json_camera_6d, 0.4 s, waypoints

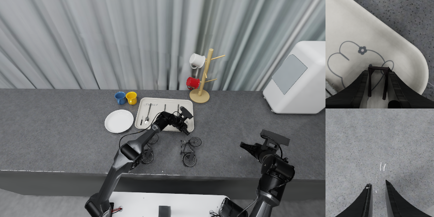R 418 172 650, 34 -5 94, 88 36 -30, 14. L 135 112 940, 49 29 82, 54 64 -54, 24. Camera 804, 0 -65 -76
{"right": {"position": [0.418, 0.172, 0.650], "rotation": [0.322, -0.933, -0.164, 0.883, 0.358, -0.304], "gripper": 0.014}, "left": {"position": [0.135, 0.112, 0.940], "rotation": [0.685, -0.711, -0.160, 0.540, 0.643, -0.543], "gripper": 0.024}}

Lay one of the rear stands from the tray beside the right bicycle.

{"right": {"position": [0.418, 0.172, 0.650], "rotation": [0.320, -0.933, -0.165, 0.884, 0.356, -0.304], "gripper": 0.014}, "left": {"position": [0.142, 0.098, 0.925], "rotation": [0.679, -0.715, -0.169, 0.540, 0.642, -0.545], "gripper": 0.019}}
